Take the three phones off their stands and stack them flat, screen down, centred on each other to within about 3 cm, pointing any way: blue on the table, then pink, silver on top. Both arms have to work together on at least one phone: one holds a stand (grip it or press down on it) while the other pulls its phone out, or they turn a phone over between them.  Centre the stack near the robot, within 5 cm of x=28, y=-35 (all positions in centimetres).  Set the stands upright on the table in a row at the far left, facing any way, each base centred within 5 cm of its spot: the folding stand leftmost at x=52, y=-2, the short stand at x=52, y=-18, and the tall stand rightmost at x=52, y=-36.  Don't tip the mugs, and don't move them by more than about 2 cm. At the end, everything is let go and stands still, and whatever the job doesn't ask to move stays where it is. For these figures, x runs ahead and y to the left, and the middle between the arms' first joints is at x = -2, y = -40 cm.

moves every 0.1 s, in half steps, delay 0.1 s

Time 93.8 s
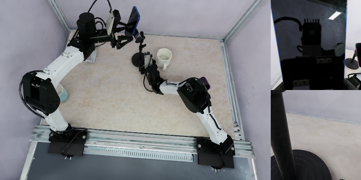C568 R517710389476519595596492526059 L496634376597509524524498403072

R475278369520456521500 L527470408509530463490
R464238396522438532500 L525474404510530465490
R454220421523422540500 L521478406508528465490
R450238439525412544532 L514484419506522470490
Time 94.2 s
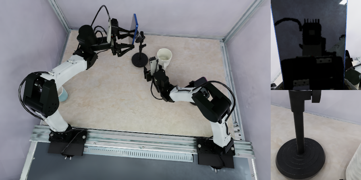C568 R521693372465522591593494538059 L499633364599493509509497400072

R462274445523408538532 L509486431504518474490
R472298440523406534520 L507488455501510482490
R469300426523404534500 L506496475497504490490
R468282412529400540500 L509506491494500494490
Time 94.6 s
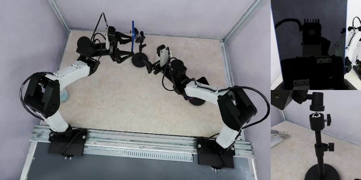C568 R522670370436514576577508563091 L500629355598481497498503400072

R471254406535398546500 L510514499490498499490
R479236399544396553500 L512518501488496501490
R492236388548394557500 L512522503486496501490
R490266388556406556500 L512522505486496501490
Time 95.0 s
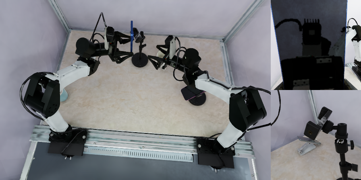C568 R522653366413501549548522585091 L500628353598479496497505400072

R484298391562416554500 L512522505486496501490
R455342405561434546500 L512522505486496501490
R436376414557448538500 L512522505486496501490
R436390420552462528500 L513522507486494501490
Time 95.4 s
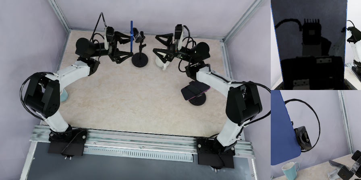C568 R521635362406475522517521596091 L500628353598479495496505400072

R444390418550472522500 L513522507486494501490
R468400422545480517500 L513522507486494501490
R485412433541486513500 L513524507486494501490
R492424440539488511500 L513522507486494501490
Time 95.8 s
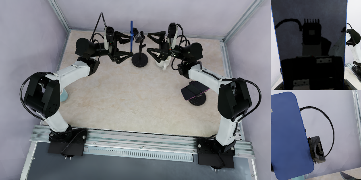C568 R513630359406468512507517598091 L500628353598479495496505400072

R494426442539488511500 L513522507486494501490
R494426442539488511500 L513522507486494501490
R494426442539488511500 L513522507486494501490
R494426442539488511500 L515522507486494501490
R494426442539488511500 L513518509488494501490
R494432446535490510500 L509512511490494501490
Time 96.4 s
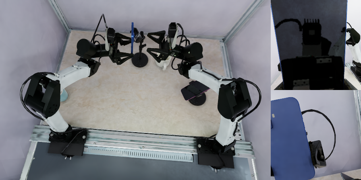C568 R513628359406467510506514599091 L500629352598480495495503400072

R497448454529492508500 L505510516492492501490
R502464468521496507500 L503510516492492501490
R506468477519498507500 L503508516492492501490
R509468481517500507500 L503508516492492501490
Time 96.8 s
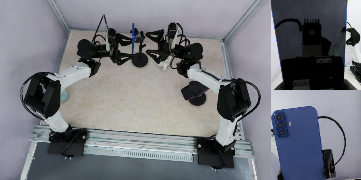C568 R511625354406465504501508600091 L501629352598480495495503400072

R509470483514500505500 L503508516492492501490
R507472485514500505500 L503508516492492501490
R507472485512500505500 L503508516492492501490
R507472485512502505500 L503508516494492500490
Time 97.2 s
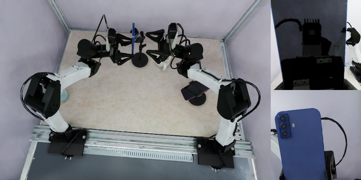C568 R512624354407465503501506600091 L501630352598480495495502400072

R507474485512502505500 L503506516494492498490
R507474487512502505500 L503506514494494498490
R507474487512502505500 L503506514494494498490
R507474487512502505500 L503506514494494498490
R507474485512502505500 L503506514494494498490
R507474485512502505500 L503506514494492498490
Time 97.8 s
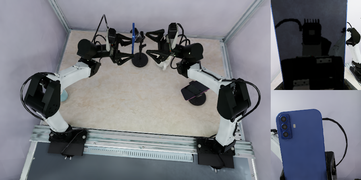C568 R512624354407464503501506600091 L501630352598480495495501400072

R507474487510502505500 L503506514494492498490
R507476487510500505500 L503506514496492500490
R507476487510500503500 L503506514496494500490
R507476487508500503500 L503506514496494500490
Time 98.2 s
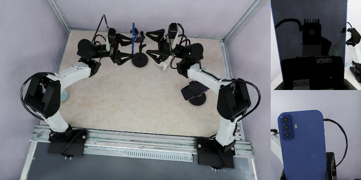C568 R512624354407464503501505600091 L501630352598480495495501400072

R505478490508500503500 L503506514494494500490
R505476490508502503500 L503506514494494500490
R497478488509500507500 L503506514494494500490
R487478487511500511500 L503506514496494500490
R473476484511500515500 L503506514496494500490
R463480489509500517500 L503506512496494498490
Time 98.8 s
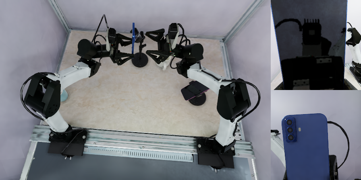C568 R511622352407462500500501600091 L501630352598480495495501400072

R468494500503502514500 L503506512496494498490
R473500512499504510500 L503506512496494498490
R481498515496506506500 L503506512496494500490
R483492515496506506500 L503506512496494500490
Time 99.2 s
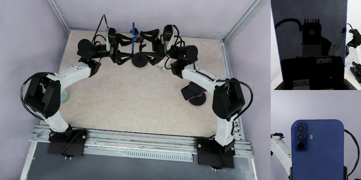C568 R505620350409458496497497600091 L501630353598480496496501400072

R485496513496506504500 L503506510496494500490
R481506517492506503500 L503506510496494500490
R480516522490506501500 L503504510
R478520524490506499500 L503504510
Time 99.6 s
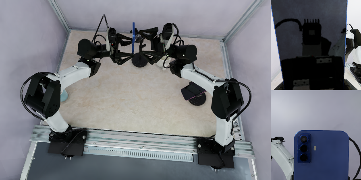C568 R504617349410456496497496600091 L501630353598480496496500400071

R482524525490506499500 L503504508
R486524525490506499500 L503504508
R492520523492506499500 L503504508
R493518521492506499500 L503504508
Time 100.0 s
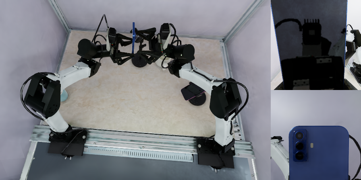C568 R502618350410457497497498600091 L501630353598480497496499400071

R493514519494506500500 L503504508
R495512516494506500500 L503504508
R495512516496506500500 L502504506
R495512516496506500500 L502504504
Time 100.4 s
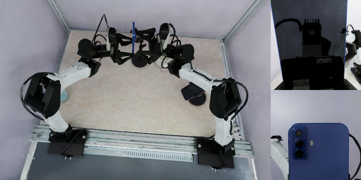C568 R502619350410457497497499600091 L501630354598480498498499400071

R495512516496506500500
R495512516494506500500
R495512516494506500500
R495510514496506500500
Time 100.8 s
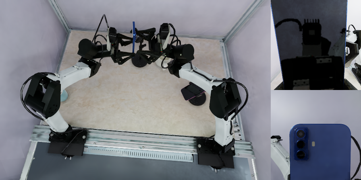C568 R502619351410457498498499600091 L501631354598480499499498400071

R495510512
R495510512
R497510510
R497510510
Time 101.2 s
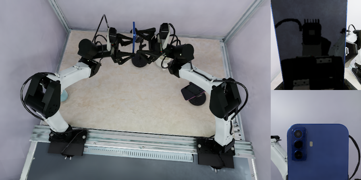C568 R502619351410457498499499600091 L501631354598480499499499400071

R497510510
R497510510
R497510510
R497508510
R496506506
R498504504
R498500500
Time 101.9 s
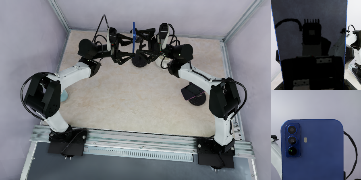C568 R501620352409457500500501600091 L501631354598480499499499400071

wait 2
R492496499
R484494499
R478490500
R474490502
R474492502
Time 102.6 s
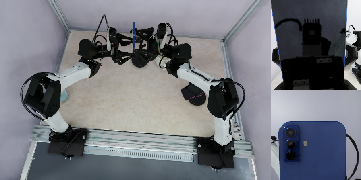C568 R499619352410457500500500600091 L501631354598480499499499400071

R476492504
R484496503
R492498505
R498500504
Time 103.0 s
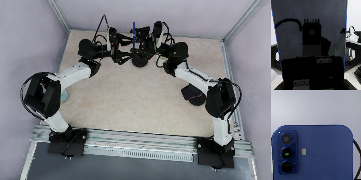C568 R495618352410457500500501600091 L501631354598480499499499400071

hold
R500498502500500500460
R500498502500500500460
R502496500500500500460
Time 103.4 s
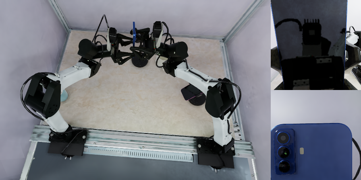C568 R495619353409458501500501600074 L501631354598480499499499400071

R502498498500498500460
R502498498500498500460
R502498498500498500460
L498500502500500498521
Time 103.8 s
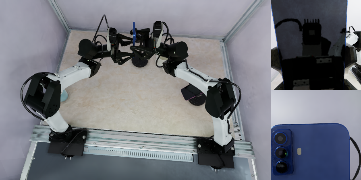C568 R495619353410457501500501600071 L501631354598480499499499400071

L498500502500500498521
L498498502500500498520
R504492496 L500504502
R506484494 L500506502
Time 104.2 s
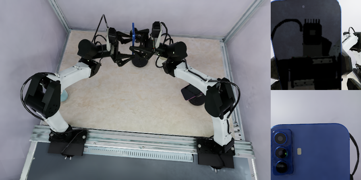C568 R495620354409459502500503600071 L501630354598479499499501400091

R505484492 L500506502
R505484492 L500506502
R506484494 L490508503
R506484494 L480510501
R524494494502502496490 L452518501
R544506495499504488490 L426524501
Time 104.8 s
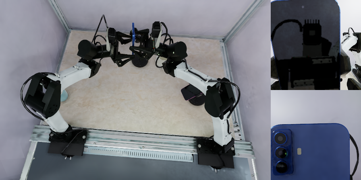C568 R495620354409459502500503600071 L501630353598478499499500400091

R551530490492510473490 L393516514498488502500
R555534480487514461490 L375504519498476500500
R548528472489518455490 L390474538497462492500
R533530463493516452490 L410448561497454486500
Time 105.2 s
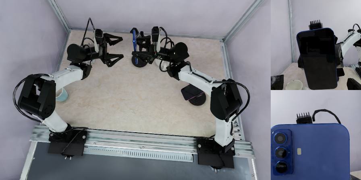C568 R498632354404474509505515599071 L485633357597478509509497400091

R515560463490518449490 L436432591493446482500
R506598470484520443490 L446434614487440481500
R494630466479520435490 L454438616487444483500
R491638459479518429490 L455442605489450485500
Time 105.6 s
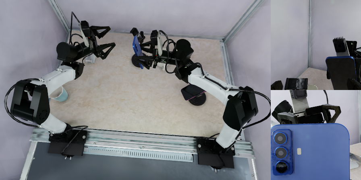C568 R500640351402499518518520596071 L476623366590470531531494405091

R495636452481516425490 L465466575491464491500
R502628450483516425490 L474488552494476496500
R504620450486514421490 L482502533496486500500
R501618456488514421490 L488502523498492502500
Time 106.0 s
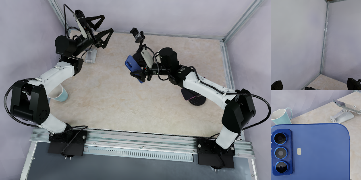C568 R498667344411540523534525591071 L472617375582466546545488412091

R501636460488514415490 L489502519498494502500
R509666461481516409490 L489500517
R521678464481516409490 L491500517
R530670470484518413490 L491500515
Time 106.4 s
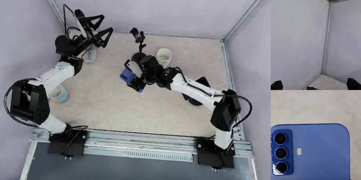C568 R495687337436574523548514587071 L472618376581466548547487412091

R533634482491516432490 L491500515
R529604492497514452490 L491500513
R524568496500510474490 L491498513
R514540505501508490490 L491498513
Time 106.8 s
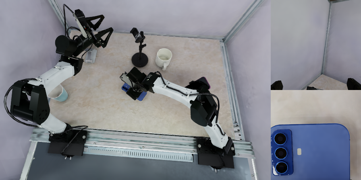C568 R498712333468593520554501584071 L472618376581466548547487413091

R502524506 L491498513
R498524504 L491498513
R498530502 L491498513
R500536498 L493498511
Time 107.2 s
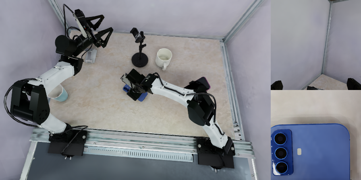C568 R499715334471593521556499583071 L472618376581467549547487413091

R502530498 L497500508
R500520498 L500504504
R500514498 L502506504
R502514496 L502506504
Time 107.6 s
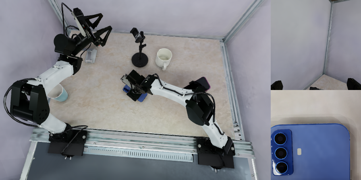C568 R499717334471593522556499583071 L471617377580467550548488413091

R504514496 L502504504
R504514496 L502504502
R504514496 L502504504
R504514496 L502506502
R504516496 L502506502
R504514496 L502506502
R506514496 L502506502
R506514494 L502506502
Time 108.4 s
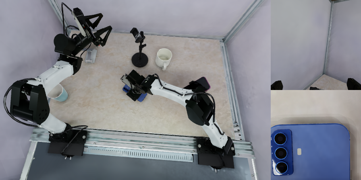C568 R499717334470593522556499583071 L471617377580467550549488413091

R508516493 L502506502
R508514493 L502504502
R508514493 L502506502
R508514493 L502504502
R508514493 L502506502
R508514493 L502504502
R508514493 L502504502
R508514493 L502504502
R508514493 L502506502
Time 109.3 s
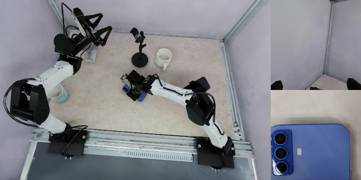C568 R498717335469592523557499582071 L471617377580467550549488413091

R508514493 L502504502
R508514493 L502504502
R508514493 L502504502
R508514493 L502506502
R508514493 L502506502
R507514491 L502506502
R510500493498500496521 L502506502
R510484493498500496521 L502506502
R510484493498500496520 L502506502
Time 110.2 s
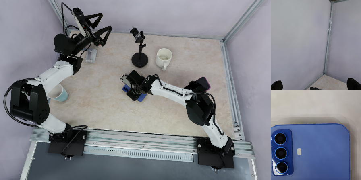C568 R498717335469592523557499582081 L471617377580467550549488413091

R509486491 L502506502
R507476491
R508466493
R507434491496500498500
